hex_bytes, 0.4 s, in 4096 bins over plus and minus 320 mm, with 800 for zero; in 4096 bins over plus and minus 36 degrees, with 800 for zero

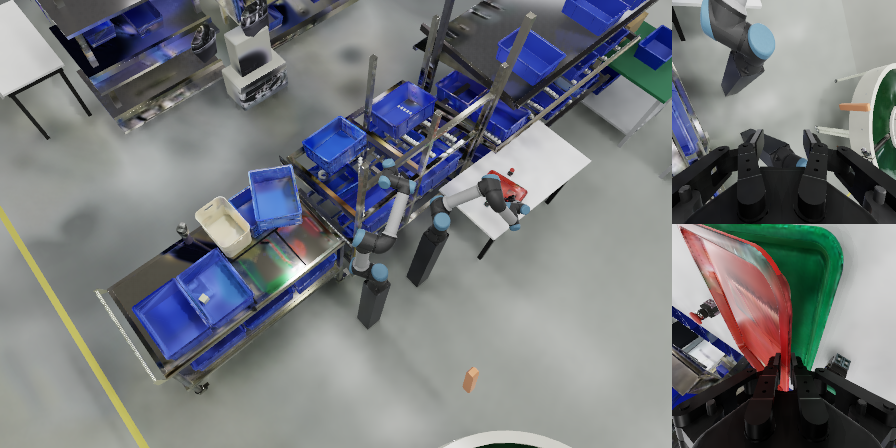R 1373 3340 1919, -19 70 69, -54 52 -66, 10. L 459 2733 1578, 40 84 -37, 29 -50 -82, 47. Camera 3835, 1 89 45, 100 -1 0

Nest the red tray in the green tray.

83D862851800800800FF6800800800800800800724
